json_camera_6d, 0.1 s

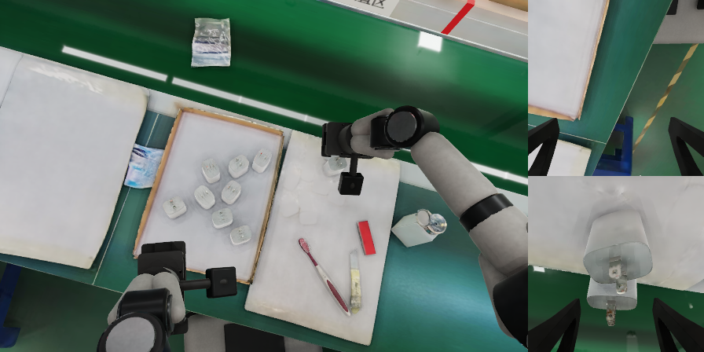R 167 -70 799, -9 2 100, -100 -5 -9, 59. L -159 187 606, -11 28 95, 9 96 -27, 89. Camera 796, 11 -28 -96
{"right": {"position": [0.167, -0.070, 0.799], "rotation": [-0.045, 0.999, -0.023, -0.995, -0.047, -0.085], "gripper": 0.059}, "left": {"position": [-0.159, 0.187, 0.606], "rotation": [0.990, -0.057, 0.127, 0.090, 0.959, -0.269], "gripper": 0.089}}

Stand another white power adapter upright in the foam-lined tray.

{"right": {"position": [0.166, -0.070, 0.805], "rotation": [-0.050, 0.999, -0.018, -0.995, -0.052, -0.084], "gripper": 0.060}, "left": {"position": [-0.159, 0.187, 0.606], "rotation": [0.990, -0.057, 0.127, 0.090, 0.959, -0.269], "gripper": 0.089}}
